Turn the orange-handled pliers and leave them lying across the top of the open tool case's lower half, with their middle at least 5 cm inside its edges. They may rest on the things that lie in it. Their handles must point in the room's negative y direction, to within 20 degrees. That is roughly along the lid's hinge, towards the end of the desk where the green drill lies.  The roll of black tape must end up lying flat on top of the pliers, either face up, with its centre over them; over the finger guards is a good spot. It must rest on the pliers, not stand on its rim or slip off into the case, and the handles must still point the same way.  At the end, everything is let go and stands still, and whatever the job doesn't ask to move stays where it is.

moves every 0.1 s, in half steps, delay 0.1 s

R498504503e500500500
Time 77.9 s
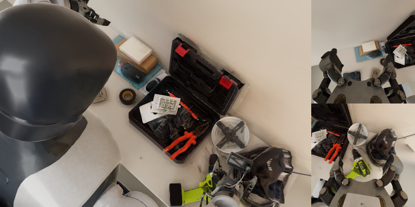C564 R567753317537557574589500455122e479743234 L453719452565560546556502417121e365728381

R494516515497504505500e502502504
R485536529493508510500e503504509
R477546545492508512500e505508513
R467552555491510513500e508510517
R456556564488512514500e510510521
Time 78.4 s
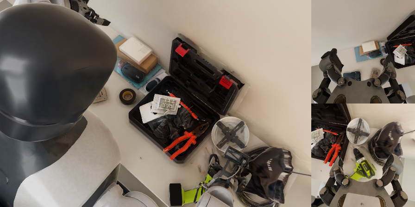C564 R564762323539564566585504447122e479744236 L453719452565560546556502417121e365728381

R444552571488512514500e509512523
R436546572489512509500e509512526
R431536572489512505500e507510525
R424526569493512503500e506510523
R423512563496510499500e507508522
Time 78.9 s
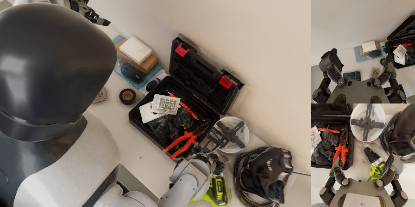C564 R551773337542573553576503436122e481746240 L453719452565560546556502417121e365728381

R425504555498508499500e506508519
R433498548501508496500e505506518
R442494538501506496500e504506515
R454492529502502497500e504504512
R472492520e503502507
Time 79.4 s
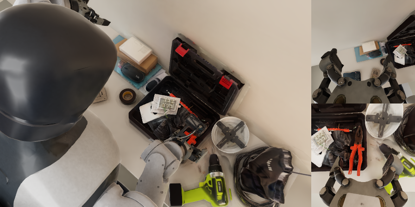C564 R535774347549573548570500429122e482747244 L453719452565560546556502417121e365728381

R489496509e502502504
R499498504
hold
hold
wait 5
R492514502496506502482
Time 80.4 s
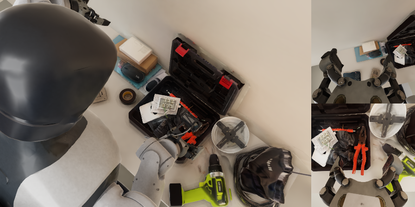C564 R533773349549572549570500429122e482747245 L453719452565560546556502417121e365728381

R484528501492510504482
R475542505488512506461
R475544505488514506470
R478532507491510506482
R485526504495504504490e468500519
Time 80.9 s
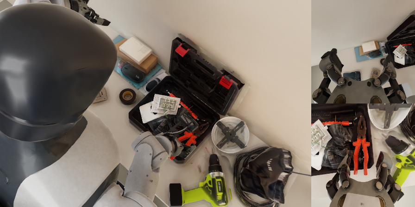C564 R529782349551578537563495422077e478748251 L453719452565560546556502417121e365728381

R492524504499502502492e468496512
R491530496498504503495
R490522493
R493518495
R495518497
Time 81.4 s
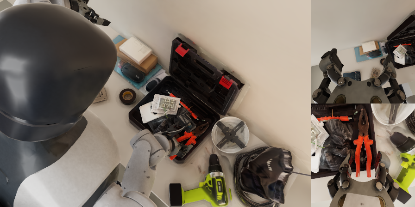C564 R528785350552578536562495421070e474748253 L453719452565560546556502417121e365728381

R495520494
R495520494e484496499
R495520494e484496499
R495520494
R495514494
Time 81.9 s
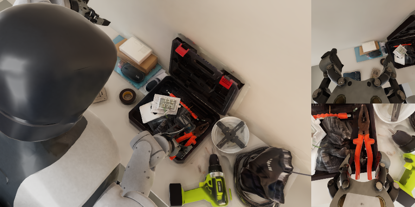C564 R528789350552578536562495421070e473748253 L453719452565560546556502417121e365728381

R495510494
R496508495
R496506495
R496506495
R496506495
R496506495
R496506495
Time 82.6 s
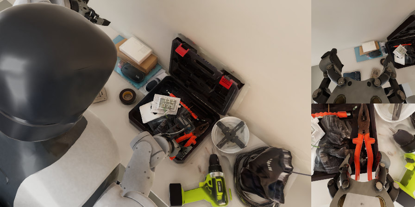C564 R528789350552578536562495421070e472748253 L453719452565560546556502417121e365728381

R496504495
R498504496
R497504498
R497504498
R497504498
R497504498
R497504498
R497504498
R497504498
R497504498
R497504498499500502460
R497504498499500502460
R496504499499500502460
R497504498499500502460
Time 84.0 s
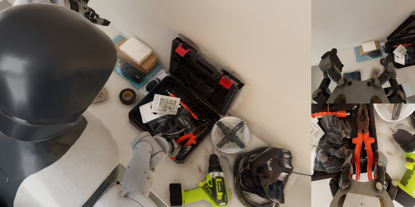C564 R528789350551578535561495421057e472748253 L453719452565560546556502417121e365728381

R497504498499500502460
R497504498499500502460
R497482501499492502490
R499462502499486502490
R509454511504476498490
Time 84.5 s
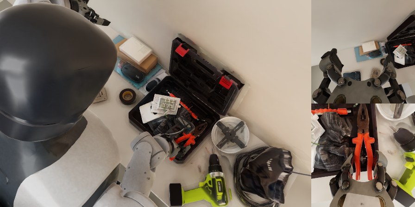C564 R526788348547581536565495425057e474748251 L453719452565560546556502417121e365728381

R521452522508468496490
R530462520508466496490
R530468520509466494490
R530474520507466493490
R527474521506464495490
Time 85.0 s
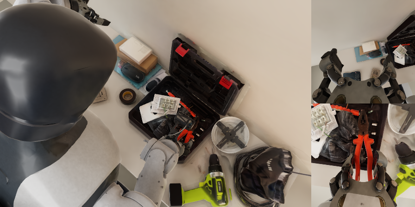C564 R527785351532580551586499448056e484748246 L453719452565560546556502417121e365728381

R529474525508464496490
R531478526508464496490
R530482523506464495490
R526480525508464496490
R525480527508464496460
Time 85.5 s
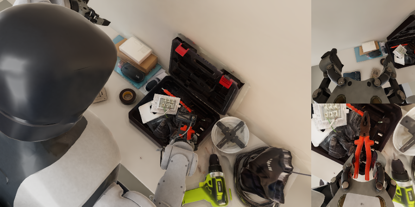C564 R530783356511578561598501480030e497747244 L453719452565560546556502417121e365728381

R531486522505464496470
R529486522507464497484
R530486523508464496500
R529486522505464496500
R529486522505464496500
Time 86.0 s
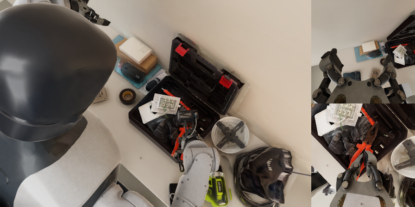C564 R533783359491577564599502511000e509744246 L453719452565560546556502417121e365728381

R526488523505464496500
R522490520506466499500
R520492521506466499500
R521494519507464497500
R518496520505468496500e565466525
